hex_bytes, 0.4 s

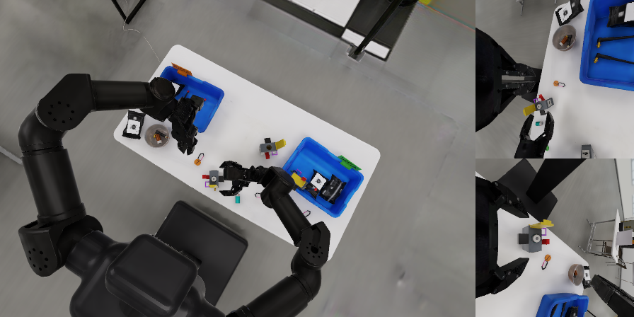R -87 1083 97, -71 71 0, -1 0 100, 99. L -209 949 201, -14 95 -29, 94 4 -33, 13. Camera 1152, 0 98 17, 100 0 0

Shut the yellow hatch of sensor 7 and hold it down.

8436EB60B6BF7F794A0A47EB81186777F7FB51DFFF
